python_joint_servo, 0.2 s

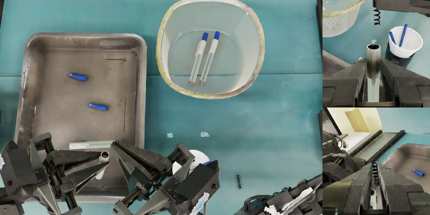R joints 30 25 7 -97 75 143, -71 67 238, 69 73 -5, 67 -66 -35, 5. L joints -44 -4 49 90 62 -138, -86 104 179, 41 -85 -34, -88 -47 11, 14. Camera -157 -4 812, 26 0 -97, 1 -100 0
right.servo_j([0.521, 0.444, 0.117, -1.692, 1.307, 2.492])
right.gripper.move(0.005)
left.servo_j([-0.769, -0.069, 0.859, 1.566, 1.080, -2.410])
left.gripper.move(0.014)

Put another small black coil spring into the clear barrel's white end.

right.servo_j([0.518, 0.473, 0.102, -1.725, 1.323, 2.517])
right.gripper.move(0.000)
left.servo_j([-0.771, -0.068, 0.862, 1.567, 1.081, -2.406])
left.gripper.move(0.000)
